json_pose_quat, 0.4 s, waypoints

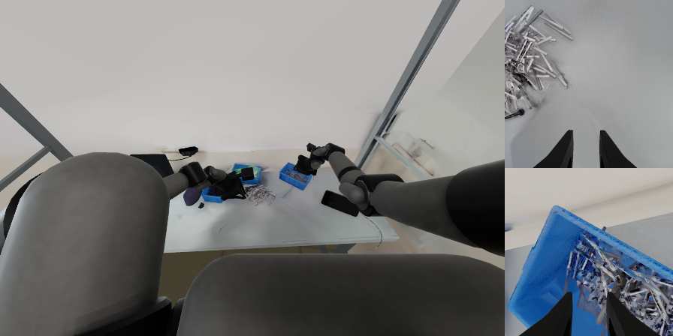R 652 -159 69, 48 33 -81, -11 -89 -43, 21. L 457 98 124, 6 -56 -82, -100 -9 -1, 16. Base. Camera 65 59 678, 70 0 -71, 0 -100 0
{"right": {"position": [0.652, -0.159, 0.069], "rotation": [0.203, -0.946, 0.109, -0.230], "gripper": 0.021}, "left": {"position": [0.457, 0.098, 0.124], "rotation": [0.198, 0.704, -0.645, 0.222], "gripper": 0.016}, "base": [0.000, 0.000, 0.000]}

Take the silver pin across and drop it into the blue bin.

{"right": {"position": [0.643, -0.162, 0.112], "rotation": [0.198, -0.947, 0.108, -0.229], "gripper": 0.022}, "left": {"rotation": [0.197, 0.704, -0.645, 0.222], "gripper": 0.017}}
